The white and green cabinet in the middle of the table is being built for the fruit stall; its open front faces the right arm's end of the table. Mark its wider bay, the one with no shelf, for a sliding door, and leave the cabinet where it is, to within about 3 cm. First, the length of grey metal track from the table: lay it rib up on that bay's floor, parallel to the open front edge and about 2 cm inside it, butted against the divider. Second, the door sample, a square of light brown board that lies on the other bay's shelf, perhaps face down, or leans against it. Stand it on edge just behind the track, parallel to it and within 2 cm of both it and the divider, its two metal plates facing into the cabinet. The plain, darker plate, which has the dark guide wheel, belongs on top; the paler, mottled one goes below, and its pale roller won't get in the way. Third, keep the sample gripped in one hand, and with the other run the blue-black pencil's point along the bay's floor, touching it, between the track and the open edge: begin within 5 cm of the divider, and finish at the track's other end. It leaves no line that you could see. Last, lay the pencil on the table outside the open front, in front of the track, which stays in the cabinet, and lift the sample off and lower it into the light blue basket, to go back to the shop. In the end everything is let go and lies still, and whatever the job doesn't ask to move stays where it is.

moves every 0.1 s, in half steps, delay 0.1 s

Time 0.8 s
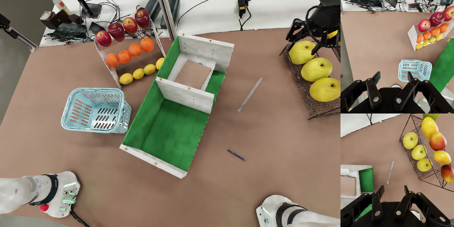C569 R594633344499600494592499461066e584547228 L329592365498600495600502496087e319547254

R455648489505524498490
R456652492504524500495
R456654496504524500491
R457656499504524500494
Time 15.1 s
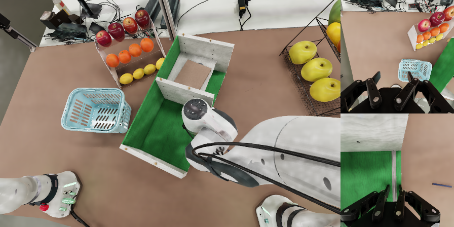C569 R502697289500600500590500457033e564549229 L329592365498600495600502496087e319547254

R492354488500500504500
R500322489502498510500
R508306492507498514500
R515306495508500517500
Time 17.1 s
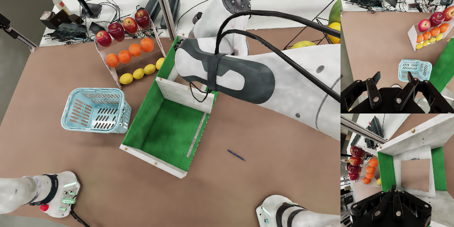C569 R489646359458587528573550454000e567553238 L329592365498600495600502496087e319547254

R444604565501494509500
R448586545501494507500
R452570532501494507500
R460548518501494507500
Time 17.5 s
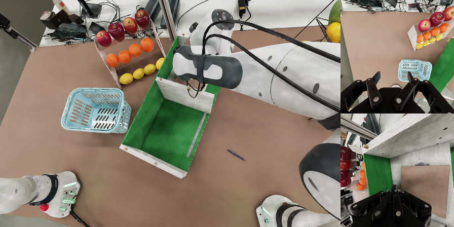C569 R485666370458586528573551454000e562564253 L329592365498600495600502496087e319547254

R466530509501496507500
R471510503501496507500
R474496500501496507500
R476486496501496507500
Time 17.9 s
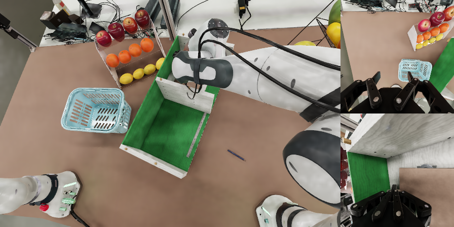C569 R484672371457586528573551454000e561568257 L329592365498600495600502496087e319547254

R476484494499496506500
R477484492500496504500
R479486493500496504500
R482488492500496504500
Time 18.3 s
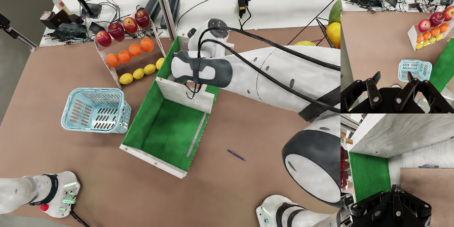C569 R483671372456585528572552454000e561568257 L329592365498600495600502496087e319547254

R488492493
R497496497
hold
R503498497
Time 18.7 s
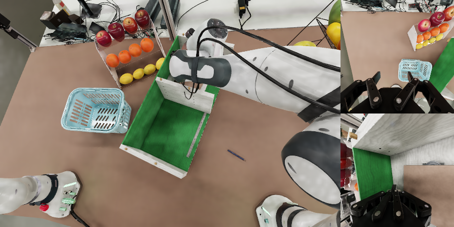C569 R480670371454585528572553455000e560568257 L329592365498600495600502496087e319547254

R503498497
R503500497
R503500497
R503500497
R503500497
R503500497
R503500497
R503500497
R503516499
R503532499
R500542500
R497548501
R496538505
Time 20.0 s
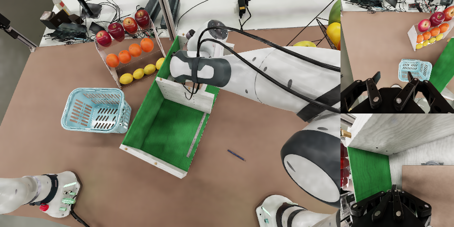C569 R481672370455585527572553455000e560568257 L329592365498600495600502496087e319547254

R495524507
R494512508
R493506510
R512506498
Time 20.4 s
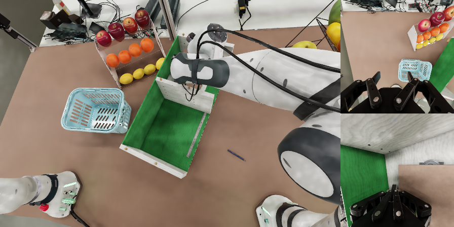C569 R481675370455586526573552455000e560569258 L329592365498600495600502496087e319547254

R530506487
R548508473
R564506462
R577506452
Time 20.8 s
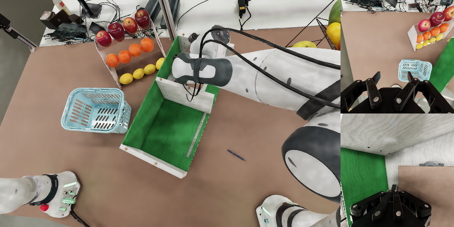C569 R483675370453584527571554456000e562568258 L329592365498600495600502496087e319547254

R582508446
R575508445
R565508449
R547510457
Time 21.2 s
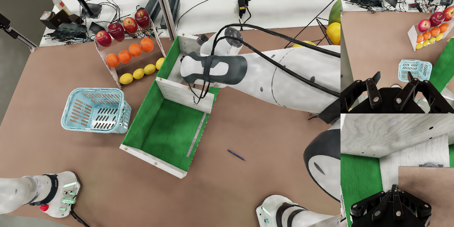C569 R492675366453584528571555456000e566564255 L329592365498600495600502496087e319547254

R531510468
R526484474
R525458476
R539432471500500500514
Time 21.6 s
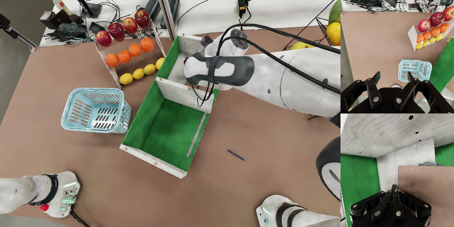C569 R495674363453584528571554456000e569561252 L329592365498600495600502496087e319547254

R548414464501498503505
R570422447504498510522
R590440432509498515515
R615462414513498521540
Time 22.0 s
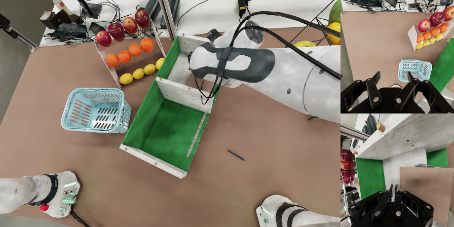C569 R501663361449581530568559457013e572556245 L329592365498600495600502496087e319547254

R596480423509498515535
R607482417513498516526
R603488416518498525540
R609492412523498534531
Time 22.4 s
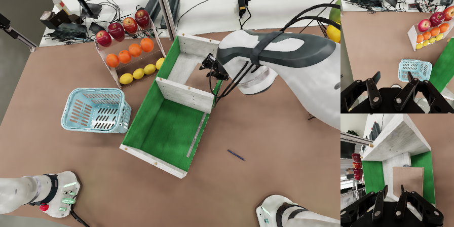C569 R516660352440572535561569461048e577549234 L329592365498600495600502496087e319547254

R600518423528498540522
R588540435532498546514
R563558453534500549505
R546568468533500551500
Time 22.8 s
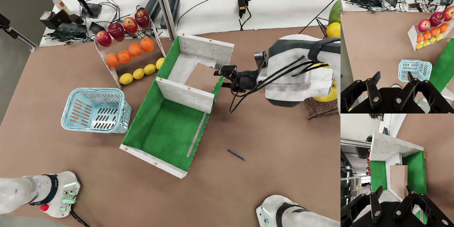C569 R529662342426552544544586473076e580547228 L329592365498600495600502496087e319547254

R513566490529500549494
R486562512528498547494
R458550532523498542489
R438540548521498537493
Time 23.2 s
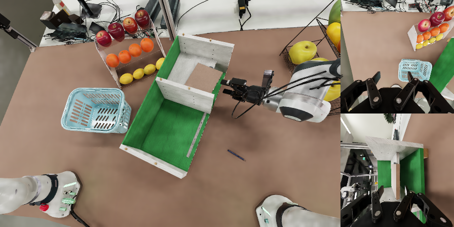C569 R532670338417525550521597487068e589552240 L329592365498600495600502496087e319547254

R435530555516500533490
R436526553514500528495
R444522544510498522495
R455518535508498517500
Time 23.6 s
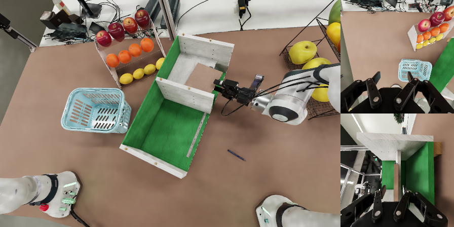C569 R524674344415507552506600497057e595562254 L329592365498600495600502496087e319547254

R470514524504498510500
R480510516501498507500
R488506508
R490504504
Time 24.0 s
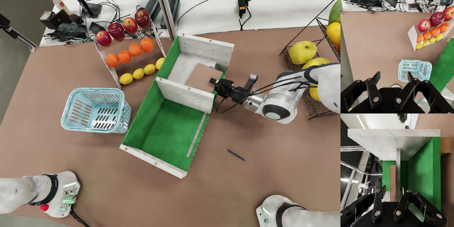C569 R521675347415501552501600500056e596567259 L329592365498600495600502496087e319547254

R490504502
R490506502
R491506501
R493506501
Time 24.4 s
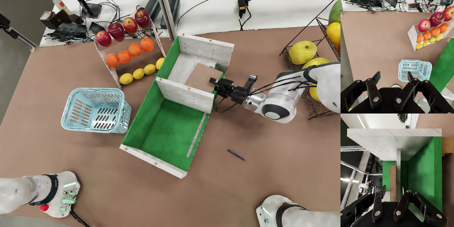C569 R520675347415500552501600500056e596568259 L329592365498600495600502496087e319547254

R497504501
hold
hold
hold
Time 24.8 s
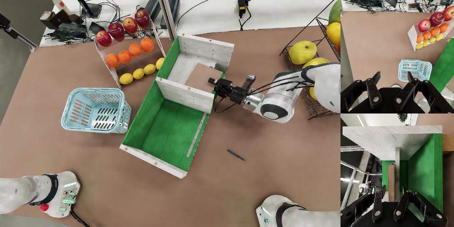C569 R519676348414500552500600500056e596569260 L329592365498600495600502496087e319547254

hold
hold
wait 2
R500498496
R498498495
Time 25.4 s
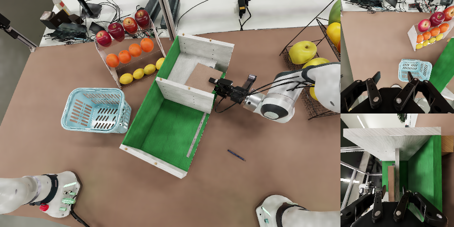C569 R520676348415500552500600500056e597569260 L329592365498600495600502496087e319547254

R497498497
hold
hold
hold
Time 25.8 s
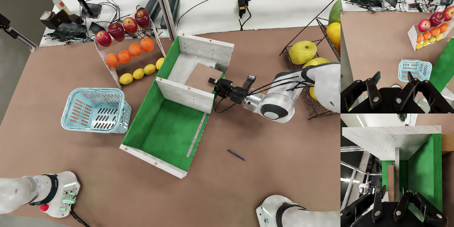C569 R519676348414500551500600500056e596569260 L329592365498600495600502496087e319547254

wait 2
R503494499500500500485
R501490498500500500485
R501492498500500500460 L522500494496502494500
R501494498500500500460 L546500489495506487500
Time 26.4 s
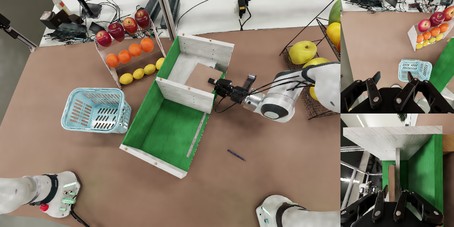C569 R520675348414500551500600500042e596568260 L329592365498600495600501496087e319547254

R503472497500500500460 L585498479489510476500
R508448497500500500467 L615498470483516469500
R508408497500500500477 L641496464480520461495
R508372497501500498484 L656494464477524458495
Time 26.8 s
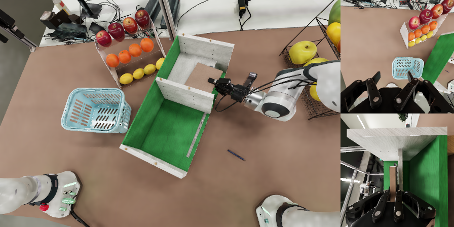C569 R520672349414499551499600500016e595566258 L341592362510599490599489492087e320547255

R500342489501498498484 L663494465476524453494
R491324481501496498484 L665494466476526453500
R476326455503488499490 L662494467475526452500
R464336432503482499490 L663492465475526452500
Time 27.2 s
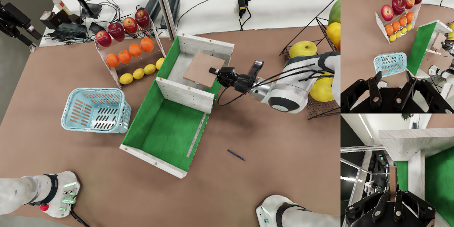C569 R519648350412498548498600501016e589555244 L370592355534591475591462484081e322549260

R452354408504474502490 L663492465476526453500
R448368393505468504490 L663490465477526451500
R444376387507464505490 L663490465477526451494
R442382386506464507490 L663490465477526451494
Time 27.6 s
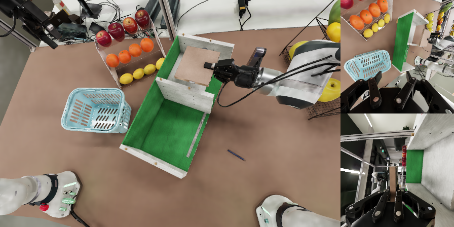C569 R512629339406496535497600502016e583547229 L392591349549578462578441480080e324552265

R440382390508464508490 L662490467477526451493
R439382392508464508490 L665490470478524449500
R443388400508466506490 L665490474478524449500
R448396406507468505490 L668490478481522448500
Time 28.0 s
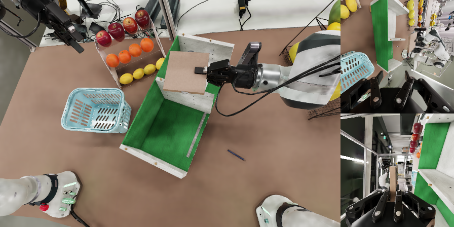C569 R501610321401492512492600505016e577544216 L420590340561556444556420481072e329558273

R456408420507472505490 L670490479481522448500
R462416430507474505490 L670490479479522448500
R469428445504480506490 L669492476480520450494
R474436459504482506490 L668492473480518450494
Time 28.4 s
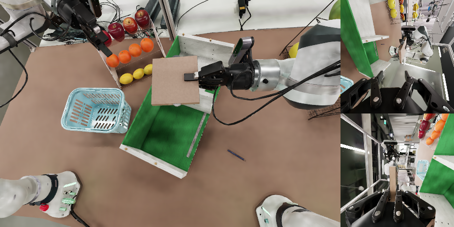C569 R495599309400491498490599506016e574543208 L442590334565536433536408485072e335566281

R480448474504488506490 L654496459485514459494
R485456485504490506490 L643500445488510467500
R492468499502496505490 L619502435494506478500
R496476505 L600500429498502488500
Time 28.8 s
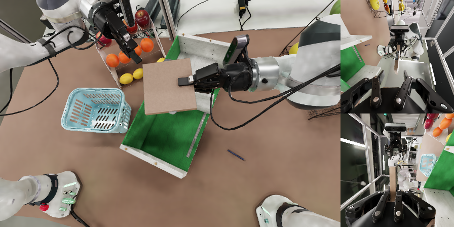C569 R491594303401490491489599506016e573543204 L465591325564518425517402492066e345576286

R500480511 L578498435501498494500
R500482511 L562500441
R500482511 L544504453
R500482511 L531506463
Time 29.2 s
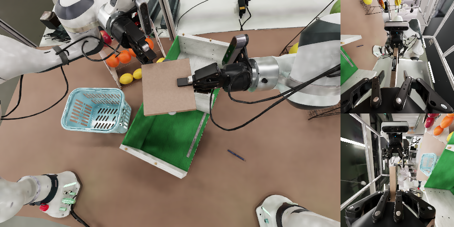C569 R491593302401490490489599506016e573543204 L477592315563515424514401492066e350576284

R499482513 L516502477
R501486513 L508500486
R502490512 L503498493
R501496509 L502498496
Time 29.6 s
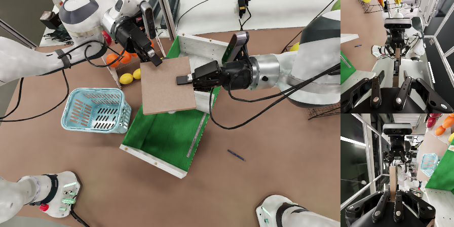C569 R491591303401489490488599507016e573543204 L480592312563515424514401493066e351575283

R499500506 L502498496
R498502504
hold
L496498498
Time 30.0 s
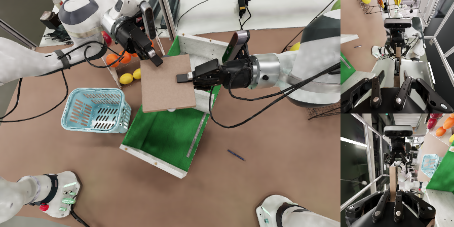C569 R491591304401488491487599507016e572543204 L481592312564515425513401492066e350574282

L496500500
L497500501
L499502502
hold
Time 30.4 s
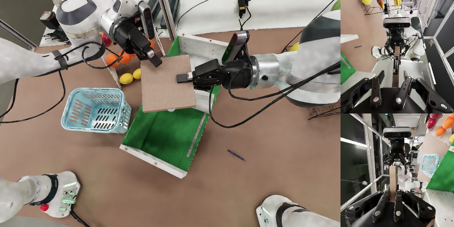C569 R491591304401488491487599506016e573543204 L480592311565515426514401492066e349573282

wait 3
L502494501
L502488501
L503488499501502498460
L502490501500502500460
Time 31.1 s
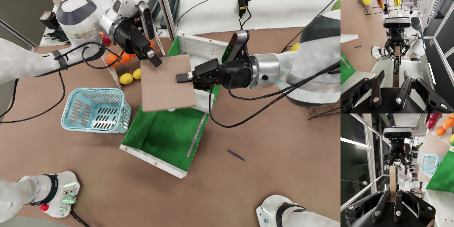C569 R491591304401488491487599506016e573543204 L480592311565515426513401492064e349573281

L502492501500502500460
L502492501500502500460
L502492501500502500460
L502492501500502500466
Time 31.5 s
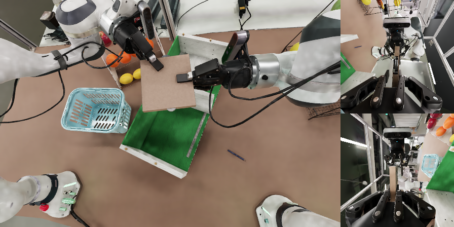C569 R491591304401488491487599506016e573543204 L480591311565515426513401492031e349572281

L502496501500502500475
L501504498499502502484
L501506498499502502485
L501506498499502502485
L501506498
L501506498
L501506498
L501506498
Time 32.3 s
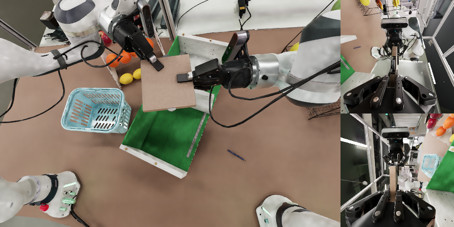C569 R491591304401487491487599506016e573543205 L480590311565514426512401492016e349573281

R499498497503498499534 L501506498
R499498497501498498534 L501506498
R499498497501498498534 L501504498
R500502500499500497524
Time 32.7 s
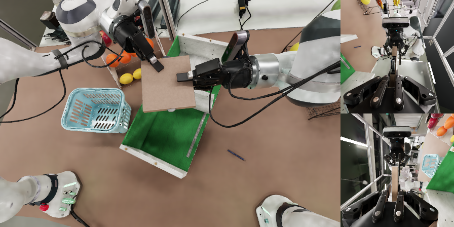C569 R491591304401487490486599507031e573543205 L480591311565515425513401492016e350573282

R500504500499500497515 L500492500
R502506501499500497506 L500488500
R502510501 L499484502
R502512501 L499486502
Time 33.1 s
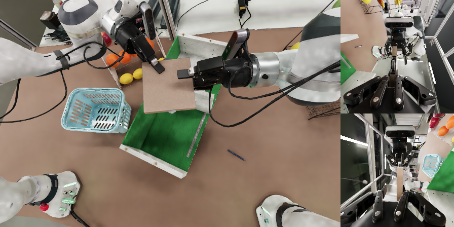C569 R491589304401487490486599508051e573543204 L481592311564515425514401492016e350574282

R502512501 L498486504
R502512501 L498488504
R502512501 L497490503
R502512501 L497492501
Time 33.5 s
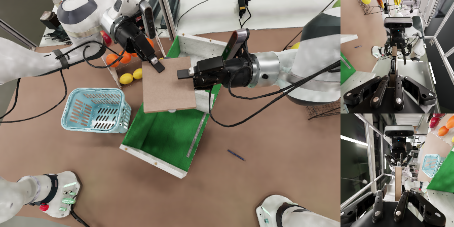C569 R491590303401488489487599508051e573543204 L481591311564515425513401491016e350574282

R503510503 L497494501
R528512505 L497496501
R555512508 L498496499
R592516509496502498500 L498496499
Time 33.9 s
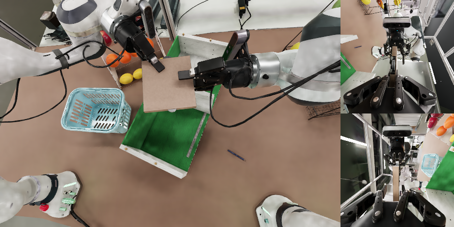C569 R492591304401489490488599507051e573543205 L481591311564515425513401491016e350574282

R620516505494502499500 L498496499
R609528494483502493500 L501506494508494506490
R589538484474504485500 L505516487517488511490
R557554468462504473500 L511532479534480521490
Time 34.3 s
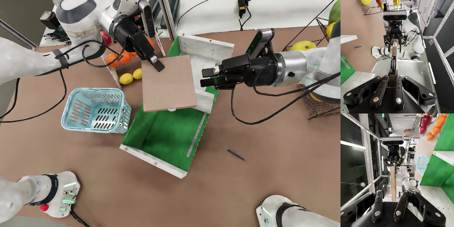C569 R508596306400493493493600502051e575543205 L481590312565515426513401491016e350572281

R535562454452506464500 L515548469548472529490
R525572447445508455500 L515560459561466537490
R523578447444512448500 L512566455565464541490
R525582446443516445500 L506570455569462542490
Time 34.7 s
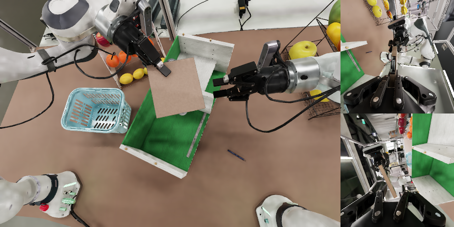C569 R515607302401509494510597477051e574543201 L485595309570537439527407475016e348563271

R529586447441520445500 L500572459569462542490
R529590447443526445500 L496572464569462542490
R528594449443528445500 L494570467570462540490
R530596450445532446500 L495566472568462540490
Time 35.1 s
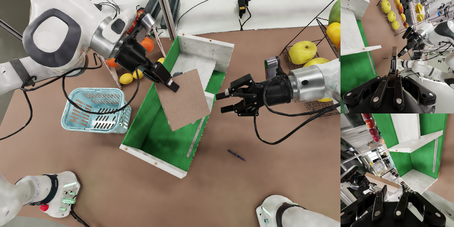C569 R520621295406533495531579447051e569544191 L489603302568567469552427456016e346553255

R530596450447536445500 L498560473569464538490
R532596451450540444500 L502554475569466536490
R534596451452542445500 L508548475568466533490
R536596452454546444500 L515548476569468532490
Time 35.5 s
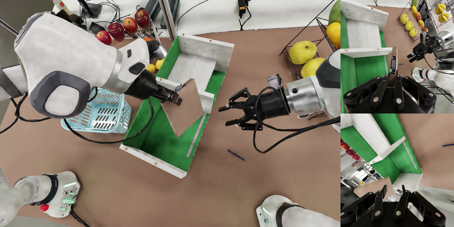C569 R525635288417556496537550422051e562548182 L489613297552585506575458449016e346549244

R537596453458550445500 L522550474568470529490
R539598454461554444500 L529578478563474527490
R540598452465556444500 L536606483556478528490
R542598453470558444500 L541632496542486520490
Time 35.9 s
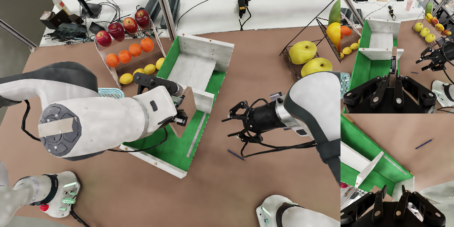C569 R529649282434575498526520405051e554554173 L488623291532585541589488456016e351551240

R546596454471560444500 L547648507529494513490
R547596455478562445494 L548644516519500506490
R547594455480564446494 L544634519514504504490
R545594456484566445493e447604410 L549612517509508499490
